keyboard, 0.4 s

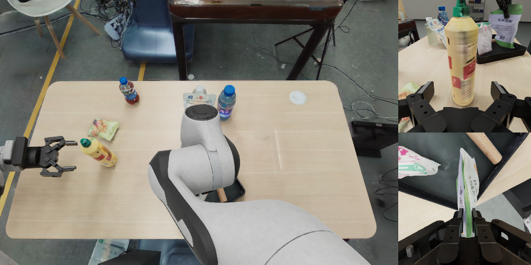R -19 714 101, -7 93 -36, 87 -12 -47, 12. L -457 775 235, 94 31 15, 15 0 -99, 85. Camera 895, -1 92 39, 100 1 0

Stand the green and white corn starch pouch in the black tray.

R> f11 s1 x12
